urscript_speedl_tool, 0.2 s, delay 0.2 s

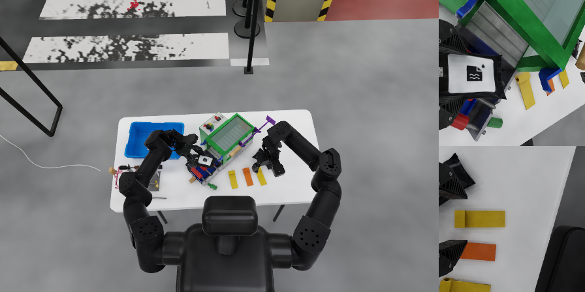R 220 1278 544, 1 100 0, -95 1 -32, 61. L -110 1288 602, 56 82 -12, -20 0 -98, 57. Camera 1377, -1 88 47, 100 1 0

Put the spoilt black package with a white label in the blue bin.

speedl(in_tool([0.000, 0.000, 0.000, 0.00, 0.00, 0.00]), a=5) # right
rq_move(111) # right
speedl(in_tool([-0.033, -0.011, -0.163, 0.18, -0.05, -0.29]), a=5) # left
rq_move(185) # left
